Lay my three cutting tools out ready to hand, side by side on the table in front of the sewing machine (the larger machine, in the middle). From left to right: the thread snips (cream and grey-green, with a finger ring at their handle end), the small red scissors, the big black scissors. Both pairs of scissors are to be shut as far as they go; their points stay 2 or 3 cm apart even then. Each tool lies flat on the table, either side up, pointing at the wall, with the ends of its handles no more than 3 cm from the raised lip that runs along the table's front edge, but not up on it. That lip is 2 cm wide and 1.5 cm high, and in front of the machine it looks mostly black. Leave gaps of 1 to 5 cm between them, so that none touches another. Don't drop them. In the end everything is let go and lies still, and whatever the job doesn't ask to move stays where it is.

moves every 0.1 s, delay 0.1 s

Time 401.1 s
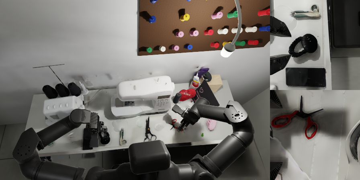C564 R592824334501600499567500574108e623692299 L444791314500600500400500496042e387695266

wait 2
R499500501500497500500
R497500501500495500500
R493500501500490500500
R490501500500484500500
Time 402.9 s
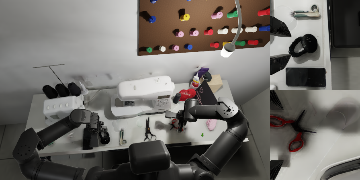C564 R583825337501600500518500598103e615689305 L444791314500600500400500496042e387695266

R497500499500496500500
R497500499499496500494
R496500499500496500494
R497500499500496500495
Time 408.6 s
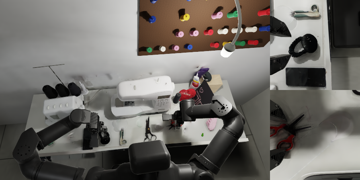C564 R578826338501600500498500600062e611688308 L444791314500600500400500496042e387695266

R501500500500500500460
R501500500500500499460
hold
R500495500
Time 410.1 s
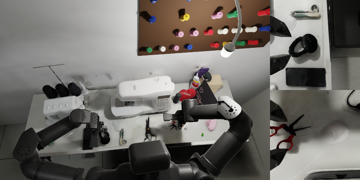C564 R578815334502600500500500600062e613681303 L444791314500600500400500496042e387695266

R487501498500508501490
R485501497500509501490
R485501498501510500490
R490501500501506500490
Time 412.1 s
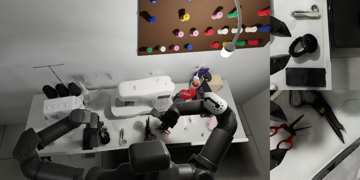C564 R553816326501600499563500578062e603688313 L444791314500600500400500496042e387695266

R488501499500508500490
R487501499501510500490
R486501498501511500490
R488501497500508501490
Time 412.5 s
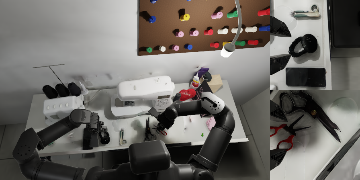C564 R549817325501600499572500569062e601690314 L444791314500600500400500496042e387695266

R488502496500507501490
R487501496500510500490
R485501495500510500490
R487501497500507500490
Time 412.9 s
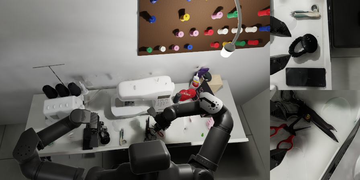C564 R543817323501600499582500557062e600692315 L444791314500600500400500496042e387695266

R488502496500508500490
R486501496500510500490
R485501494500510500490
R488501496500508500490
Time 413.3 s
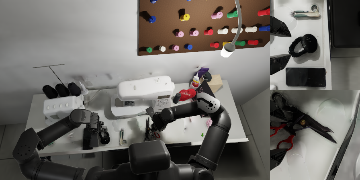C564 R538817322501600499590500545062e598694316 L444791314500600500400500496042e387695266

R488501495499508500490
R486501496500509500490
R485501495500510500490
R488501495500508500490
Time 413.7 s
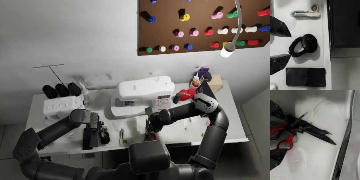C564 R533817320501600498595500532062e596696317 L444791314500600500400500496042e387695266

R487501496500508501490
R486501495500509500490
R485501494500510500490
R487501495500508500490e501518500
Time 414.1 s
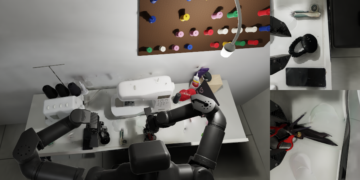C564 R528818319500600499598500518061e595700318 L444791314500600500400500496042e387695266

R488501495499508500490e503521500
R485502494499510501490
R485501494500510501490
R488501494500508500490
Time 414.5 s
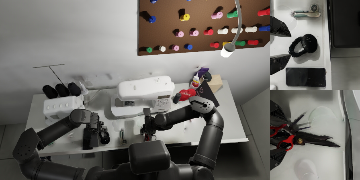C564 R523818317500600499600500505061e594707318 L444791314500600500400500496042e387695266

R488501495499508500490e500523499
R486501495500509500490e501528498
R484502494499511501490
R486501493499508501490
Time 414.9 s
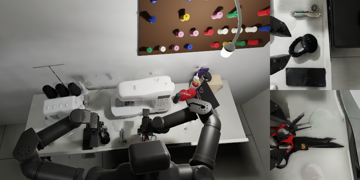C564 R518818315500600499600500491061e592714318 L444791314500600500400500496042e387695266

R487501495500508500490
R486501494500510500490e495527497
R485500493499510500490e496530495
R487502491498509501490
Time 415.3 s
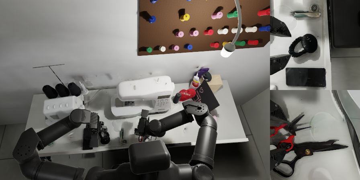C564 R513818314501600499597499477061e589720318 L444791314500600500400500496042e387695266

R487501495500508501490
R489501497500508500490
R489501496500507500490
R490501496500506500490e493515497
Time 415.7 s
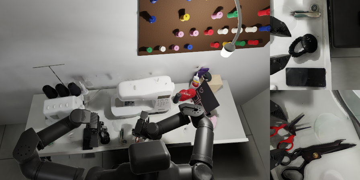C564 R509819312500600499594500466061e586726317 L444791314500600500400500496042e387695266

R491501497499506500490e495515496
R493501497499505501490
R494500498500504500490
R494500498500505500490
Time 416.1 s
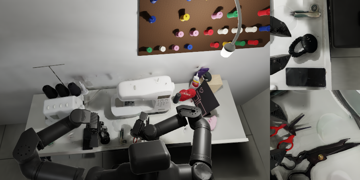C564 R506819311500600499592500460061e583730317 L444791314500600500400500496042e387695266

R493500498500504500490
R495501499500504500490
R495501499500504500490
R496500499500503500490
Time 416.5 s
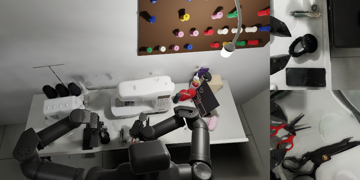C564 R504819310499600499589500455062e581731316 L444791314500600500400500496042e387695266

R496500499500503500490
R496500500500503500490
R496500500
R497500500500502500490
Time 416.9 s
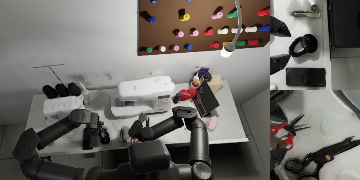C564 R503819310499600499588500452062e579732316 L444791314500600500400500496042e387695266

R498501500500503500490
R498501500
R497500500500502500490
R497500500500503500490
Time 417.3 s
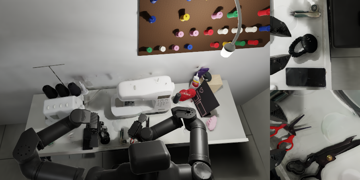C564 R502819309499600499586500450062e578733316 L444791314500600500400500496042e387695266

R497500500
R497500500500502500490
R497500500500503500490
R497501500
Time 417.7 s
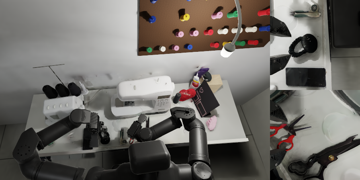C564 R501819309499600499585500447062e577734316 L444791314500600500400500496042e387695266

R497501500500502500490
hold
hold
hold
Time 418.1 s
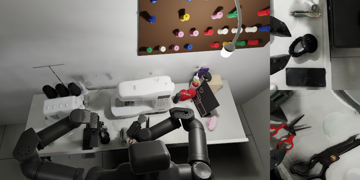C564 R500819309499600499584500446062e576735316 L444791314500600500400500496042e387695266

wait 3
R500502499
R500505498
R500506498
R500506498
R500506498
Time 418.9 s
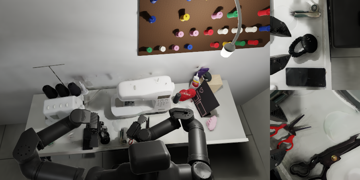C564 R500821308499600499584500445062e576736315 L444791314500600500400500496042e387695266

R500505498
R501504499
R500504499
R500504499
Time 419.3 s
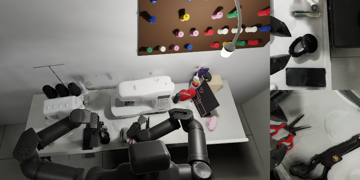C564 R500822308499600499584500445062e575736315 L444791314500600500400500496042e387695266

R500504499
R500504500
R500504500
R500503499
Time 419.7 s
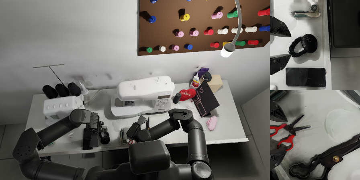C564 R500824308499600499584500445062e575737315 L444791314500600500400500496042e387695266

R500503499
R500503500
R501502500
R501503499
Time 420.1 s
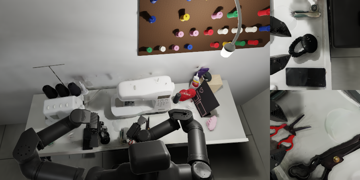C564 R500824308499600499584500445062e575737315 L444791314500600500400500496042e387695266

R500503499
R500503500
R500503500
R500502499500500500516
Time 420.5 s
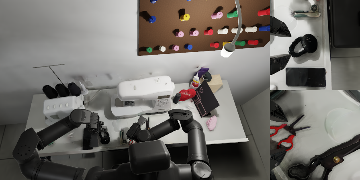C564 R500825308499600499584500445062e575738315 L444791314500600500400500496042e387695266

R500500499500500500516
R500500500500500500514
R500500500500500500506
hold
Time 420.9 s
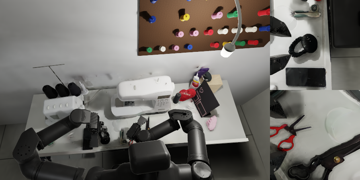C564 R500825308499600499584500445076e575738314 L444791314500600500400500496042e387695266

hold
hold
R500494500
R501488500
R505476500
